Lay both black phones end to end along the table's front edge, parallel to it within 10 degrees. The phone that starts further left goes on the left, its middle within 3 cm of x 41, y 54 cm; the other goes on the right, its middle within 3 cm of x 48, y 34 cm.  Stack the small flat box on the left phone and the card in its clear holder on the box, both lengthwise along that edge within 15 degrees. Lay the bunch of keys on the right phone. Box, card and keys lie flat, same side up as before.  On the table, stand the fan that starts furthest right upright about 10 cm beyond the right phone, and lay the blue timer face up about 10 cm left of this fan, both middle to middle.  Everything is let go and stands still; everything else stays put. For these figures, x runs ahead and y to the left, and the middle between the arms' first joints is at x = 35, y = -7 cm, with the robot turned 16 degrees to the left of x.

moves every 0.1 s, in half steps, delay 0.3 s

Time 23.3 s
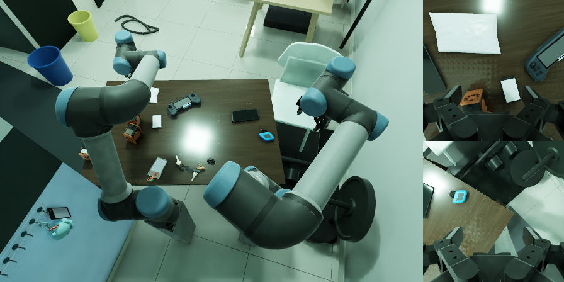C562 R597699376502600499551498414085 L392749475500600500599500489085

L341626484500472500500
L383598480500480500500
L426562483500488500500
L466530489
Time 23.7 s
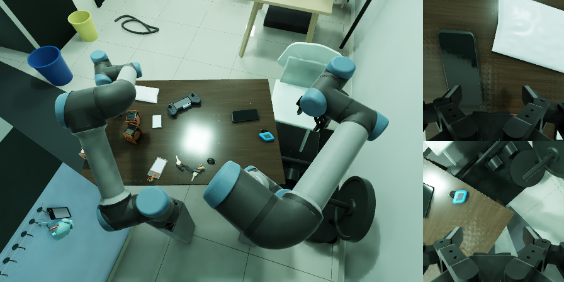C562 R597699376502600499551498414085 L355776476500600500600500510085

L490512493
L498506496
L498506496
L498506496
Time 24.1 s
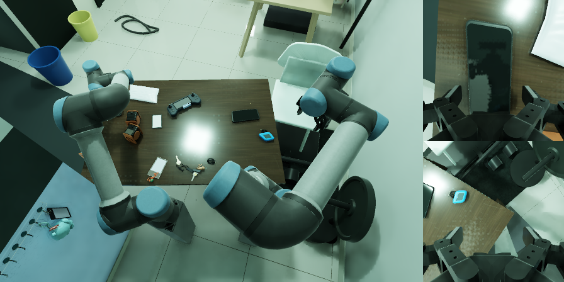C562 R597699376502600499551498414085 L346783475500600501599500515085

L500508496
L500506496
L499504498
hold
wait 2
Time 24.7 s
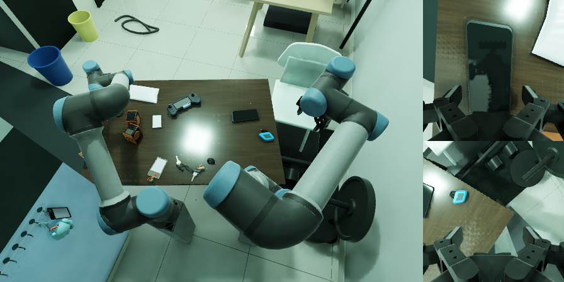C562 R597699376502600499551498414085 L346783474500600501599500515085

hold
L498524501
L494568505
L491586509
L492556506
L497516503
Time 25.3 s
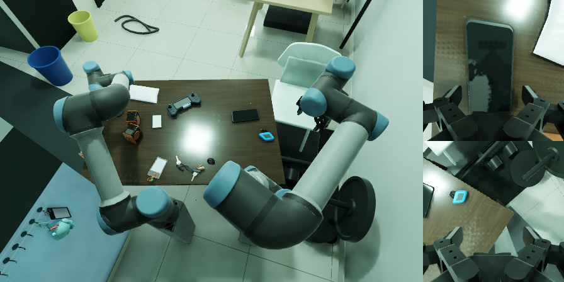C562 R597699376502600499551498414085 L346788474500600500599500515085

hold
hold
hold
hold
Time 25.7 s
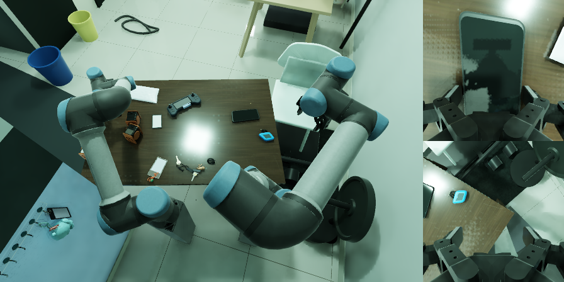C562 R597699376502600499551498414085 L345795475500600500599500515085

L501492502500500500473
L501488502500500500473
L501476502500500500474
L499466503500500500482
L504430476500484500482
L509402452500468500482
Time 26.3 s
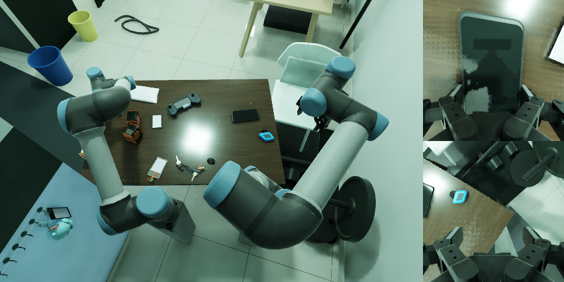C562 R597699376502600499551498414085 L345795475500600500599500515076

L507420457503472501490
L501460484503488501490
L498490501
L500490500
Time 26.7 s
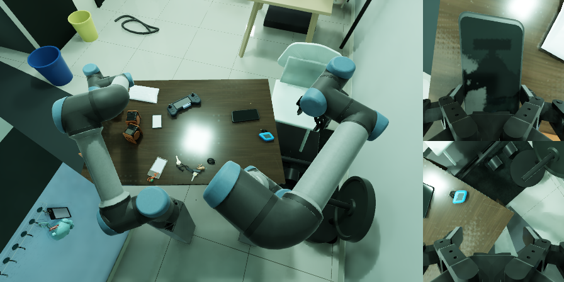C562 R597699376502600499551498414085 L346782469500600499596500529076

L499490503
L499490503
L499492503
L500496500
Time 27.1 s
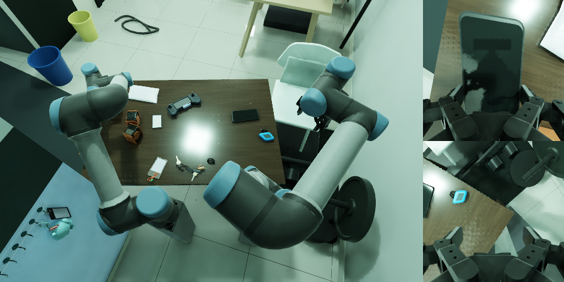C562 R597699376502600499551498414085 L346782468500600500596500529076

hold
hold
hold
L499496494500496500490
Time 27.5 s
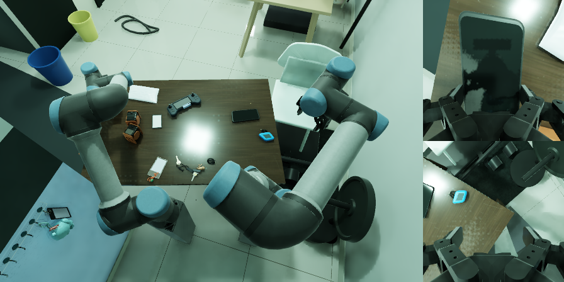C562 R597699376502600499551498414085 L346781469500600500596500529076

L498486477500490500490
L497472449500480500490
L498458419500468500490
L499448393500458500490
L503444371500450500490
L507442352500446500490
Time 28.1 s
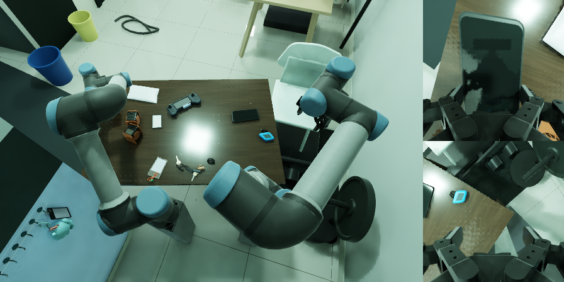C562 R597699376502600499551498414085 L346777461500600500592500539076

L517444334500440500490
L525450319500438500490
L533458311500436500490
L538468309500436500490
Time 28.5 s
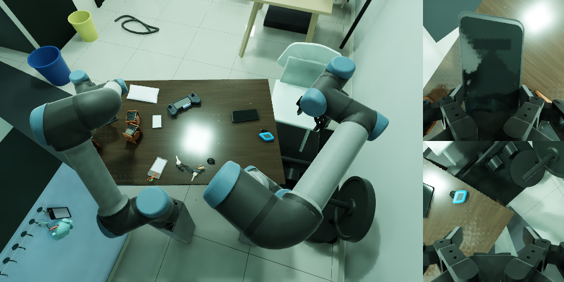C562 R597699376502600499551498414085 L347767435500600499574500568076

L544480313501438502490
L550490321501442502490
L552498338500446500490
L549504357502452499490
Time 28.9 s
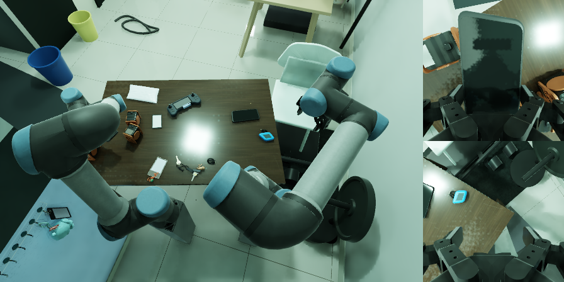C562 R597699376502600499551498414085 L354760400500600499541500591076

L543510382500460500490
L534510410500472500490
L520508447500482500490
L509504476500492500490
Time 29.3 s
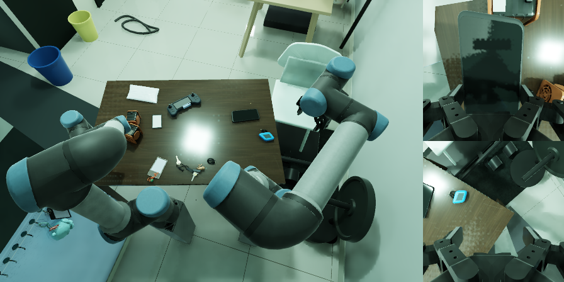C562 R597699376502600499551498414085 L363760372500600500511500599076

L502502495
hold
hold
hold
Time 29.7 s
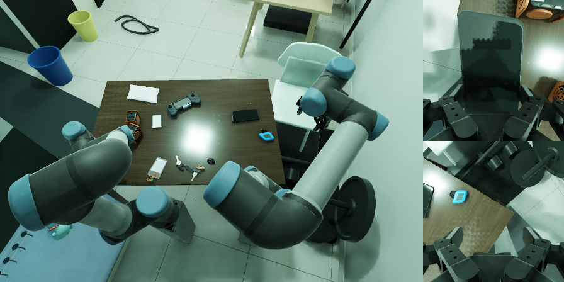C562 R597699376502600499551498414085 L366761366500600500503500600076

L499512503
L497536508
L494570511
L495598509
L499616503
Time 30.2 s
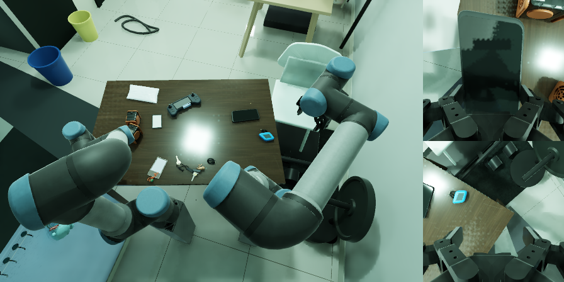C562 R597699376502600499551498414085 L365763366500600500503500600076

L505620496
L507610490
L509590485
L508558488
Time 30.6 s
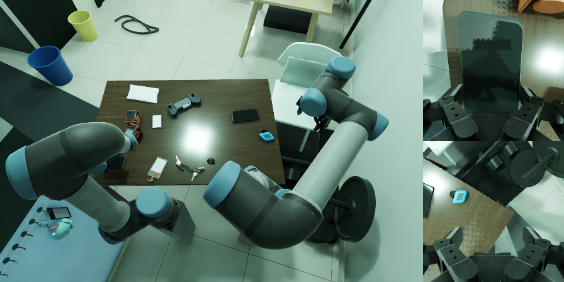C562 R597699376502600499551498414085 L365782368499600500503500600076

L507528490
L503510497
L503506497
L503504497
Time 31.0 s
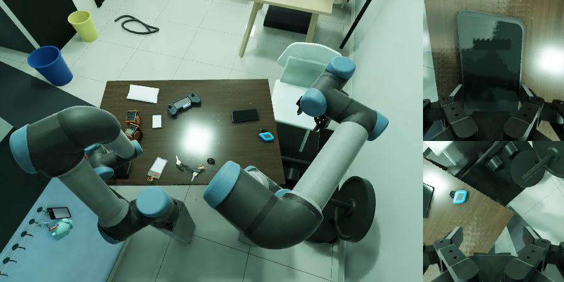C562 R597699376502600499551498414085 L365793366499600500503500600076

L503504497
L501504497
hold
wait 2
L502500499500500500514
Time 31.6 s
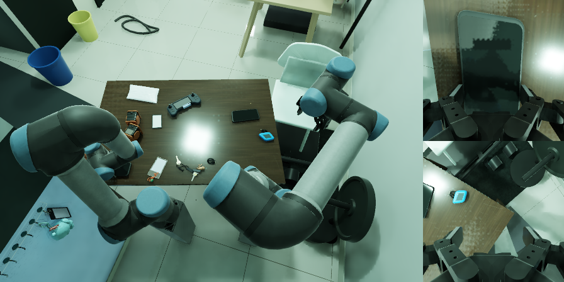C562 R597699376502600499551498414085 L366794366500600500503500600076

L502498499500500500509
L500474500500500500509
L498450501
L499408503502516499487
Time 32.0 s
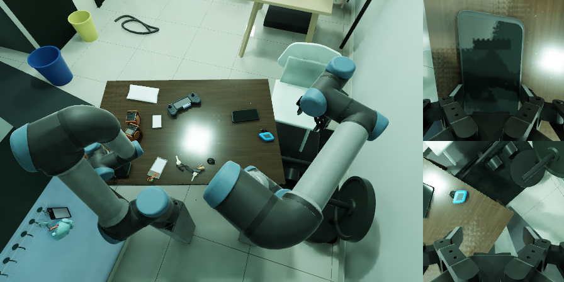C562 R597699376502600499551498414085 L366794366500600500503500600080

L499384503502532499487
L497366503503544501487
L497368503501544502500
L497414503501528502500
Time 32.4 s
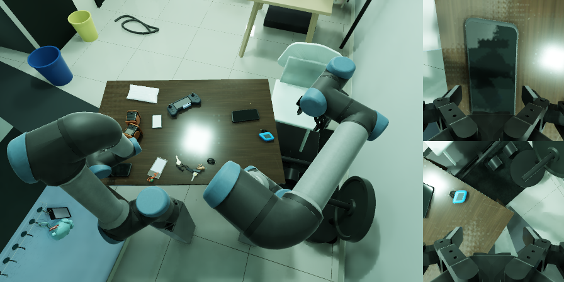C562 R597699376502600499551498414085 L366781365501600499512501599073

L497460503501512502500
L499496503
hold
hold
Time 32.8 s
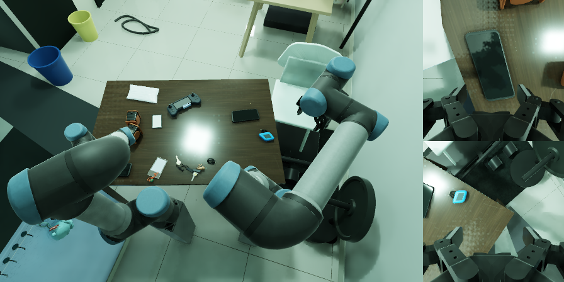C562 R597699376502600499551498414085 L366764365500600499530501595072

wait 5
L508456512500516500500
L515410524500532500500
L527382545502544499500
L535388557502544499500
L545404574500544500500
L551414582500544500500
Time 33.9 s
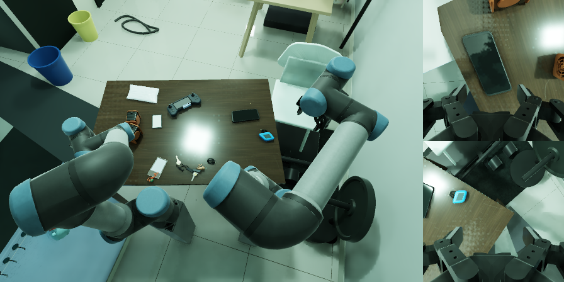C562 R597699376502600499551498414085 L368752369500600500545500589072

L535450557500528500500
L513478525500512500500
hold
hold
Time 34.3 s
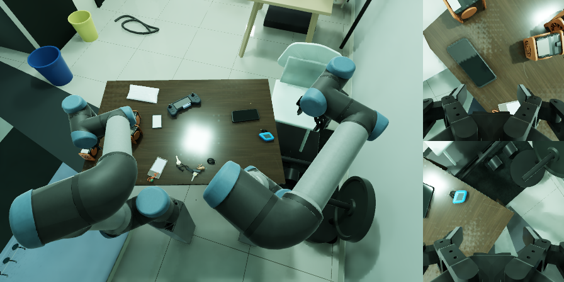C562 R597699376502600499551498414085 L377736382500600500566500575072

L504506518500504500500
L515522561500518500500
L534550623500536500500
L560580675500552500500
L592612702500562500500
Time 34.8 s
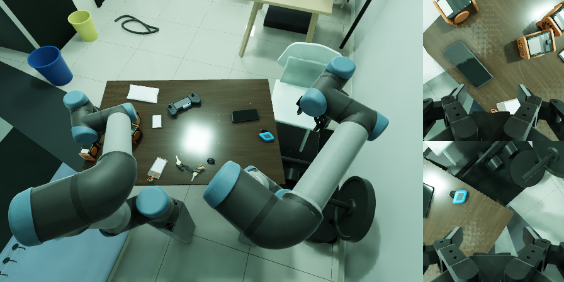C562 R597699376502600499551498414085 L377738386500600500569500573072

L620636707500568500500
L639650689499568498500
L641648656499562498500
L623628611500550500500
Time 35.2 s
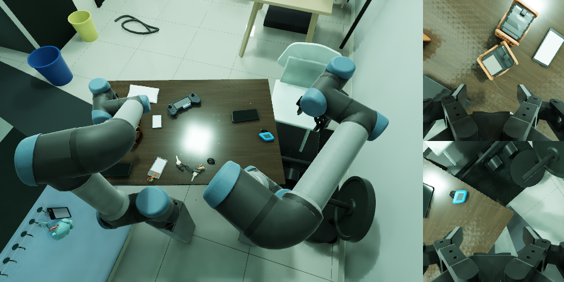C562 R597699376502600499551498414085 L392755419500600500590500543072

L583588566498532501500
L537542529498514501500
L509514509
L500504500
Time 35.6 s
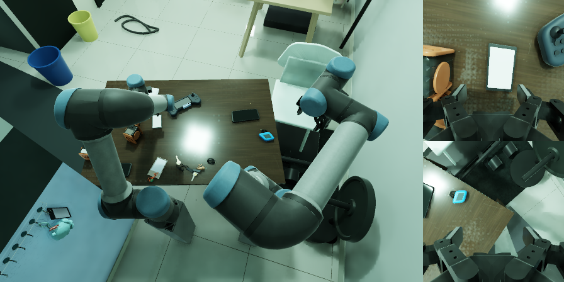C562 R597699376502600499551498414085 L414778442500600500599500511072

L500504500
L500504500
L500504500
hold
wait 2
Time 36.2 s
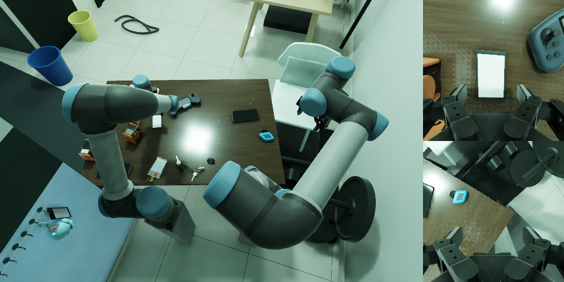C562 R597699376502600499551498414085 L415780443500600500599500510072

L499530503
L496582506
L494604505
L494568501
L496520500
hold
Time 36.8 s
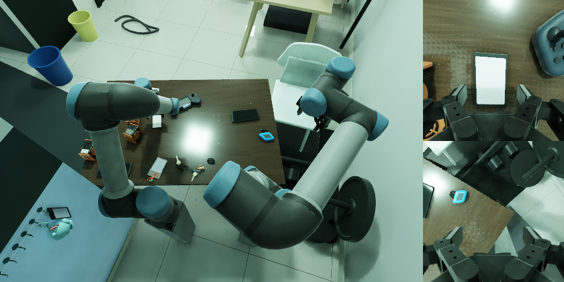C562 R597699376502600499551498414085 L415791444500600500600500510072

hold
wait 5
L499498498500500500466
L500496500500500500466
L500490500500500500467
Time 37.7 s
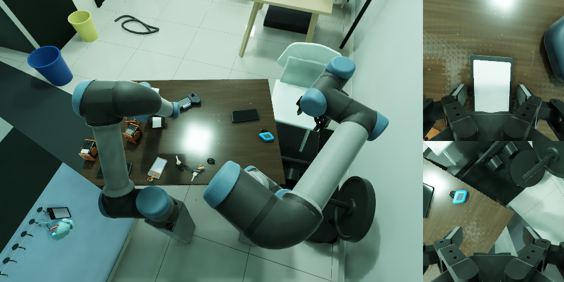C562 R597699376502600499551498414085 L415794444500600500600500510072

L500484500500500500481
L494440492502484499482
L488400483502468499482
L479374468502456499482
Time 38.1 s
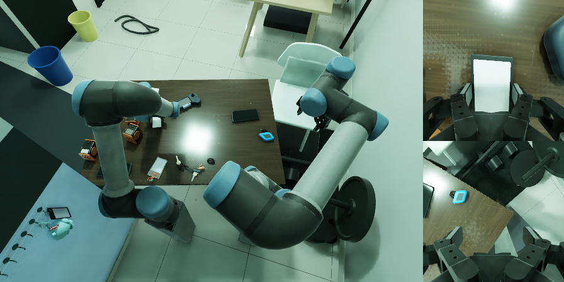C562 R597699376502600499551498414085 L415793444500600499600500510056

L472380458500456500490
L464390444500456500490
L458396438500456500490
L451408426500456500490
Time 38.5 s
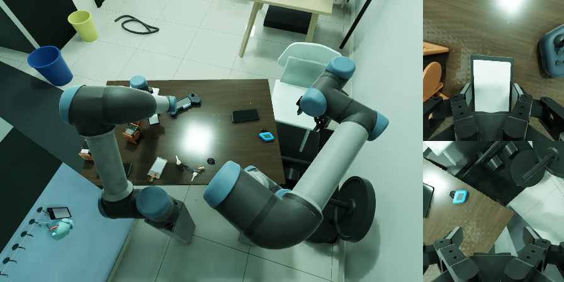C562 R597699376502600499551498414085 L411774439500600500595500532056

L447414417500456500490
L464450444500472500490
L485478476500488500490
hold
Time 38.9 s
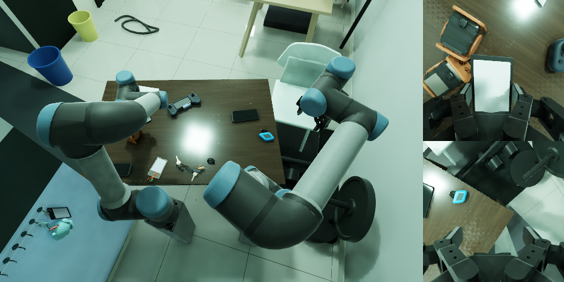C562 R597699376502600499551498414085 L403756427500600500582500557056

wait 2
L476512480500488500490
L414538423501460502490
L347572341500422500490
L317590271500394500490
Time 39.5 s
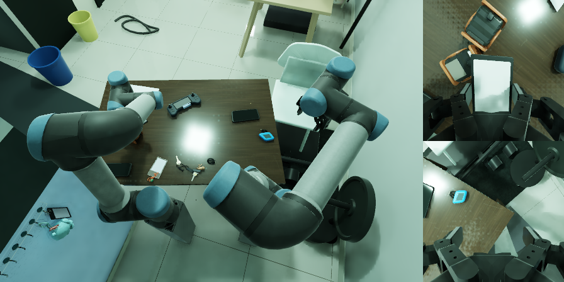C562 R597699376502600499551498414085 L400754423500600500579500562056

L382560336500426500490
L411554328501428502490
L434548330501430502490
L439548321500428500490
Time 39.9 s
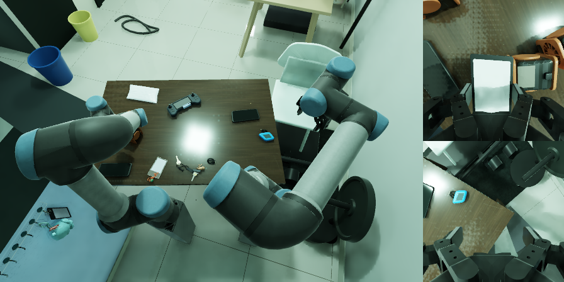C562 R597699376502600499551498414085 L373768390500600499536501593056

L476518419500466500490
L495504480502492499490
hold
hold
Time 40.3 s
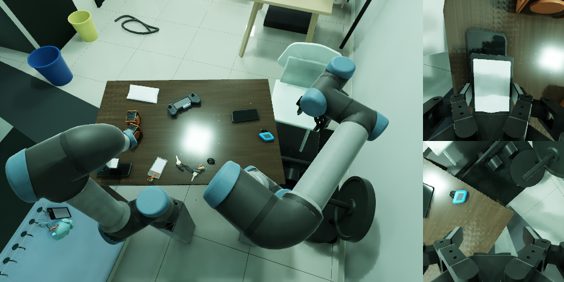C562 R597699376502600499551498414085 L364775365500600499501501600056

hold
hold
L500518500
L499560503
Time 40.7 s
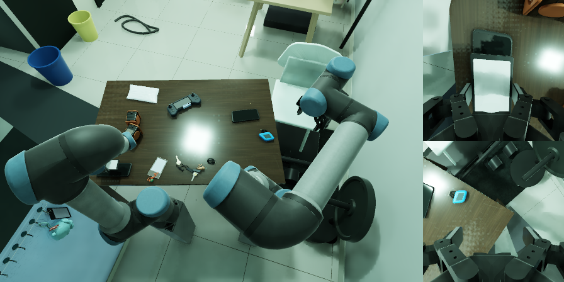C562 R597699376502600499551498414085 L364775365500600500501500600056

L500598500
L503592497
L504550494
L503516497
hold
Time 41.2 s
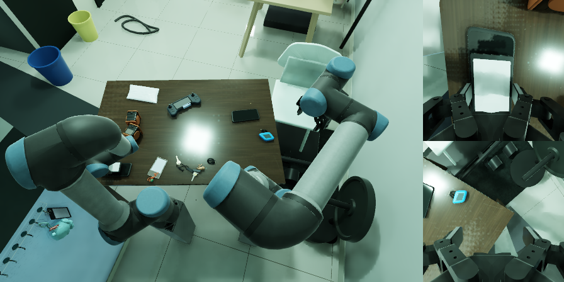C562 R597699376502600499551498414085 L363788366500600501501499600056

hold
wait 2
L502500499498500501515
L500500500498500501515
L500474500500500500515
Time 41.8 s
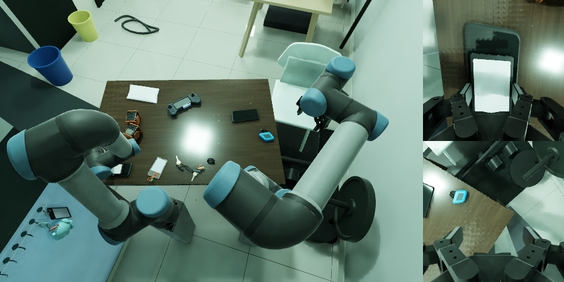C562 R597699376502600499551498414085 L364790365500600500501500600056

L500450500500500500509
L499408503500516500505
L497386503501532502505
L498414505503528501505
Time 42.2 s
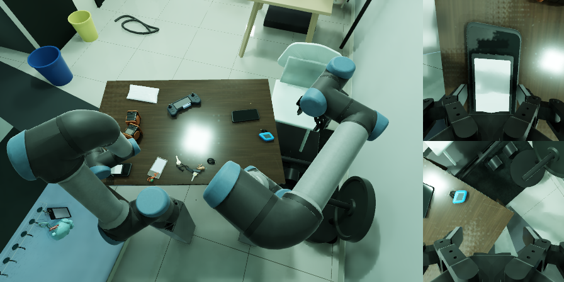C562 R597699376502600499551498414085 L364786365500600500501500600071

L497460503503512501500
L497496503
L497496503
L497496503
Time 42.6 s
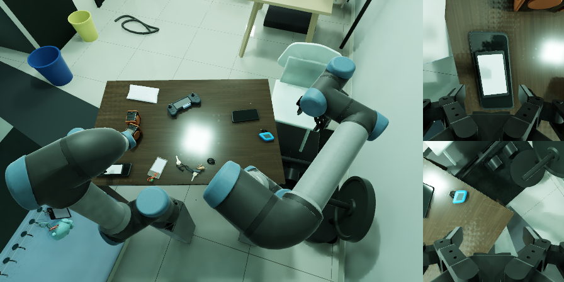C562 R597699376502600499551498414085 L364772365500600500515500599076

L497496503
hold
hold
hold
L505500502500506500500
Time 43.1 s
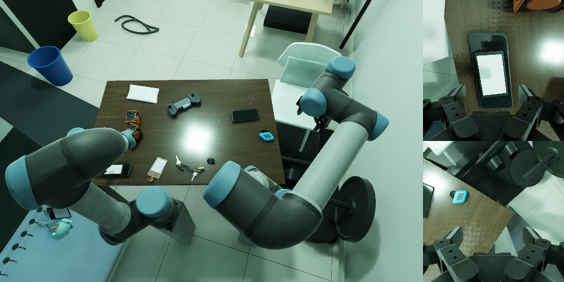C562 R597699376502600499551498414085 L364772365500600500515500599076

L523506512500518500500
L548514522500538500500
L576522531500556500500
L597526535500574500500
L614530534500586500500
L624532527500598500500
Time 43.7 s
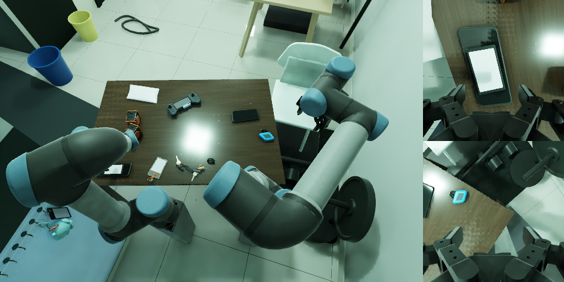C562 R597699376502600499551498414085 L371774369500600500534500594076

L630532516498604501500
L630530505498606501500
L625526494500606500500
L614524485500602500500
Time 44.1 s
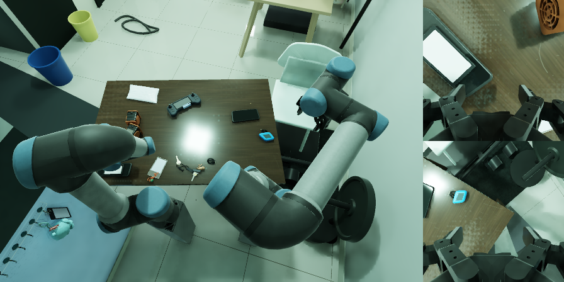C562 R597699376502600499551498414085 L392779374500600500581500559076

L600520479500594500500
L585516474500584500500
L567512474500570500500
L549510478500554500500
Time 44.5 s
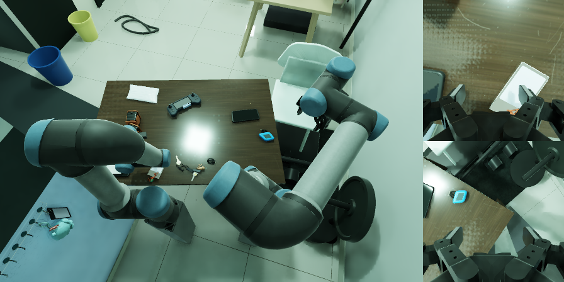C562 R597699376502600499551498414085 L414783373500600500600500498076

L528506485500534500500
L512504492500516500500
L502502495
hold
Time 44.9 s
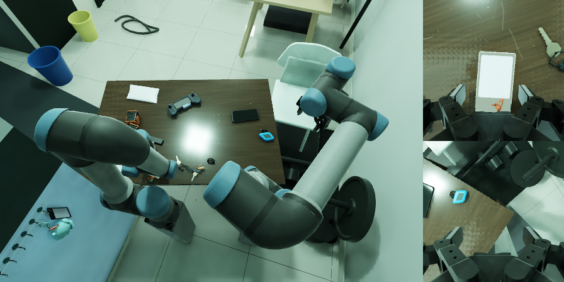C562 R597699376502600499551498414085 L423785369500600500593500462076

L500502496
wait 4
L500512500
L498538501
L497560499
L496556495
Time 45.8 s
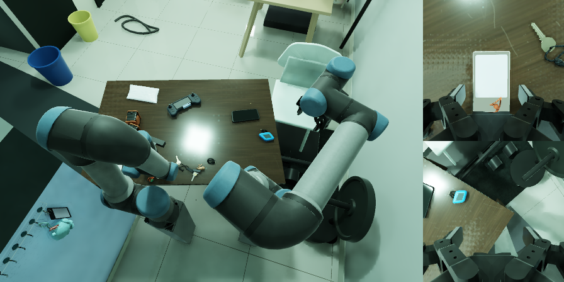C562 R597699376502600499551498414085 L424786369500600500592500460076

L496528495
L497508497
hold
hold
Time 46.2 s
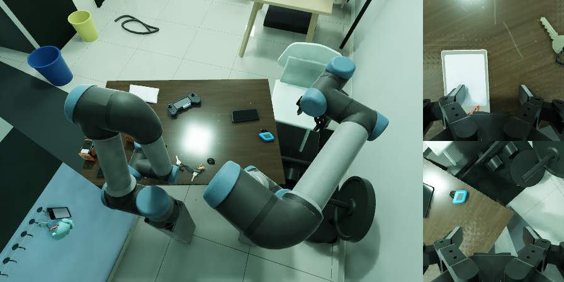C562 R597699376502600499551498414085 L423794368500600500592500460076

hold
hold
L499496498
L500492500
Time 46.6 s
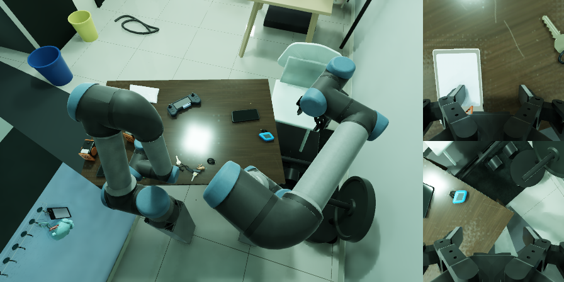C562 R597699376502600499551498414085 L423795368500600500592500460076

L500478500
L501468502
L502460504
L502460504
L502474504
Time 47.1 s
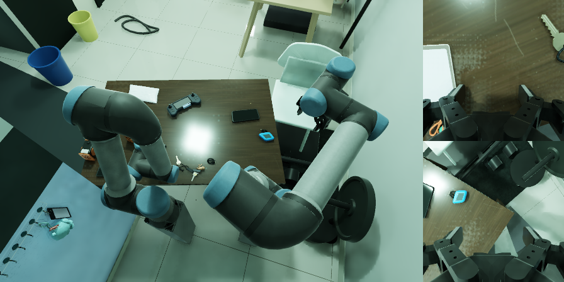C562 R597699376502600499551498414085 L423791368500600500592500460076

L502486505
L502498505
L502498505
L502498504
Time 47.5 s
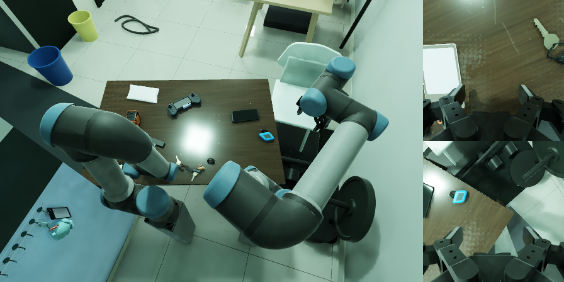C562 R597699376502600499551498414085 L423787368500600500592500460076

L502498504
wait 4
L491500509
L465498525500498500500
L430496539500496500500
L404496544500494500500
